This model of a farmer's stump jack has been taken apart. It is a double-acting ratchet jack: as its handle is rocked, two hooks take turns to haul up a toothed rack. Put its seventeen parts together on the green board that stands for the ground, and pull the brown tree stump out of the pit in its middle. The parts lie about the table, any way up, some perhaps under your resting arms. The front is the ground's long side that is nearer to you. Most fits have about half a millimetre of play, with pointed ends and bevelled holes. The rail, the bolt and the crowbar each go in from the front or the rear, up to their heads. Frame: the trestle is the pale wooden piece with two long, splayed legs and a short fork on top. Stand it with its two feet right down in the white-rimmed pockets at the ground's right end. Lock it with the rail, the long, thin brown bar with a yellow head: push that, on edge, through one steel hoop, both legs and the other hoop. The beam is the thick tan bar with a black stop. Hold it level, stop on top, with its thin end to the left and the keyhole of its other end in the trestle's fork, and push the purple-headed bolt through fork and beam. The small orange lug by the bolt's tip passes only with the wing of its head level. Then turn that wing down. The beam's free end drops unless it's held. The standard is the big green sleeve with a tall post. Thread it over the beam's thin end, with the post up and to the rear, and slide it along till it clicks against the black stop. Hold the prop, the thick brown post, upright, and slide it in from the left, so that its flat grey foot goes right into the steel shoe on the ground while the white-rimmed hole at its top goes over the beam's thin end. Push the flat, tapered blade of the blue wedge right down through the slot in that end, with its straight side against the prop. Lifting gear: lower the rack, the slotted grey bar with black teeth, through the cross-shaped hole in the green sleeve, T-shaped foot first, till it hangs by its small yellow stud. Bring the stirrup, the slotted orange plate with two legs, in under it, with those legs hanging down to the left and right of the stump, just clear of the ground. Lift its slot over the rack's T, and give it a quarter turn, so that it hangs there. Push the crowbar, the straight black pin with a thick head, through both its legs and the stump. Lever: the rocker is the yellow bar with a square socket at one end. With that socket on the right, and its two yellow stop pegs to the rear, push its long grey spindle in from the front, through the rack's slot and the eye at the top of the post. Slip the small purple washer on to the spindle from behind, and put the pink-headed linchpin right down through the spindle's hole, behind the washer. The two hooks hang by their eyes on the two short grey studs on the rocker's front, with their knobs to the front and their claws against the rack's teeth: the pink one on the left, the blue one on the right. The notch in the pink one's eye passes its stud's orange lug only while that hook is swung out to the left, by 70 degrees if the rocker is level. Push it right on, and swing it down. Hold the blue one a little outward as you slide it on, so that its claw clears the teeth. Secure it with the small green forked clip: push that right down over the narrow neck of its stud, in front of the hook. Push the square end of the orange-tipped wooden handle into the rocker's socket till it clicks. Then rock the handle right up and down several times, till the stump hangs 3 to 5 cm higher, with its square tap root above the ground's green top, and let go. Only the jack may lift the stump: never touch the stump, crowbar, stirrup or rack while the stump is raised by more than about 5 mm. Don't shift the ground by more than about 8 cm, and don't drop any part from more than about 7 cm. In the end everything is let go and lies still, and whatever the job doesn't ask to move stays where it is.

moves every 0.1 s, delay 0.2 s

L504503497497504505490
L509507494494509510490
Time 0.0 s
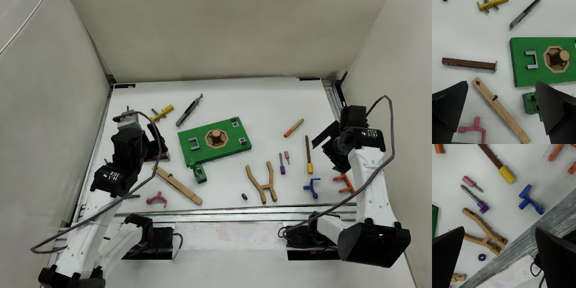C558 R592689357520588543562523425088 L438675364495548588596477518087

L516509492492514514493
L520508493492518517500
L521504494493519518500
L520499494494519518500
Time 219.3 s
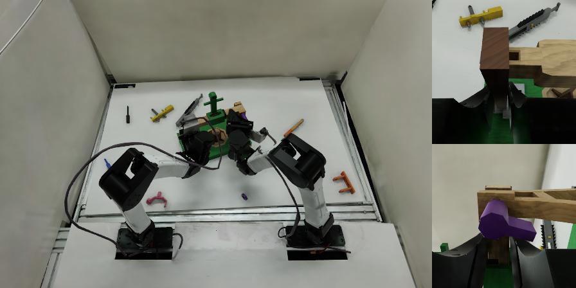C558 R514695412518499598499600501024 L463709395465526590593499537016

L500501497
L500501497
L500501497498501502490
L500501497
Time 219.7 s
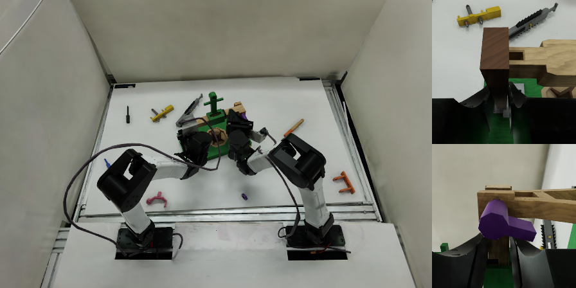C558 R514695412518499598498600501024 L463709394466526591594498535016

L499501498
L499501498
L498501498
L498501498
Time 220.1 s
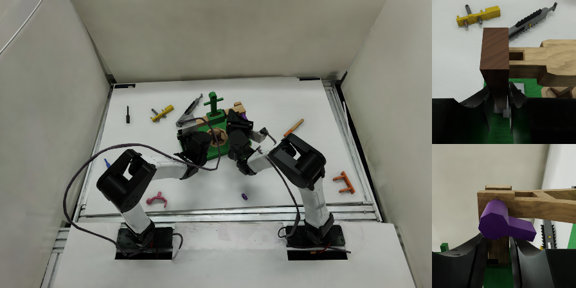C558 R514695412518499598498600501024 L463709394467526591594498535016

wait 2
L502501499
L505501499
L507500499
L509500500
L511500501
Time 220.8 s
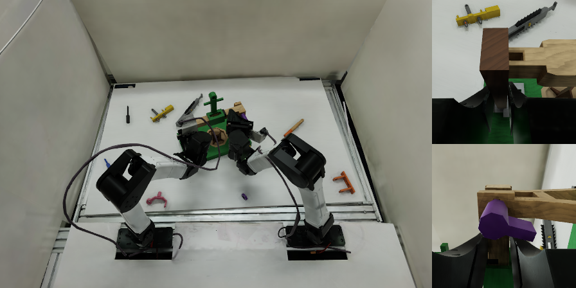C558 R514695412518499598498600501024 L463709394467527590594498535016

L511500501
L511500500
L510501500
L510501500
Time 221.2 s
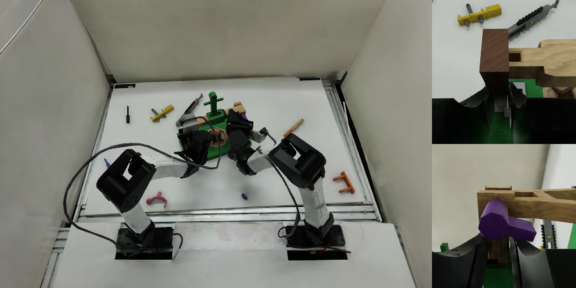C558 R514695412518499598498600501024 L463709394466528590594500535016

L510500500
L511500501
L511500501
L511500501
L511500501
L510501500
L509500501502502498490
L509500501501503498490
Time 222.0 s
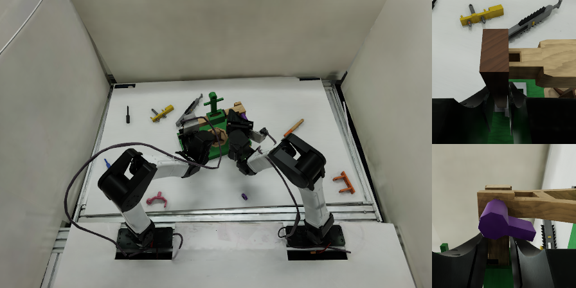C558 R515695412519499598498600501024 L463709394464527589593502537016

L509500501501503498490
L509500501501503498490
L509500501501503498490
L509500501501503498490
L509500501501503498490
L509500501501503498490
L509500501501503498490
L509500501501503498490
L506500503501503496490
L503499504501504494490
L507499505501504494490
L511499505501505494490
L513499506501505494490
L515499507501505494490
L518498507501505494490
L520498508501505493490
L522498509502505493490
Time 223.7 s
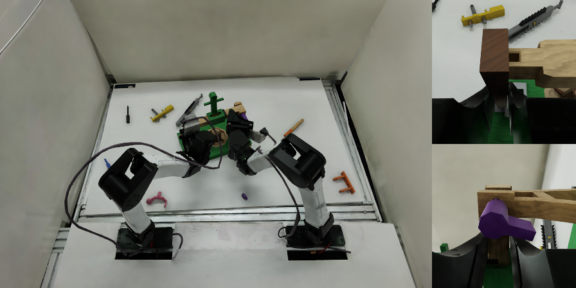C558 R515695412519499598498600501024 L463709394463527589593503538016

L524498510502505492490
L524498510503506491490
L525497510503506490490
L524497509503507490490
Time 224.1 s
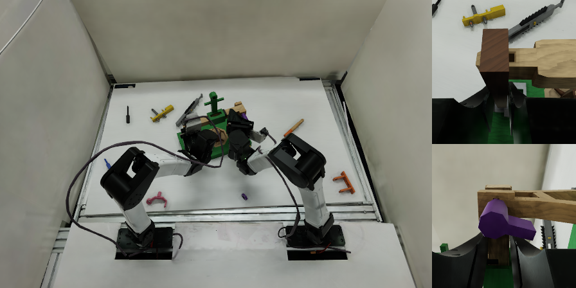C558 R515695412520499598498600501024 L464709395461527588592505539016

L524497509503507490490
R498500500 L524497509503507490490
R498500500 L524497509504507490490
R498500500 L524497509503507490490
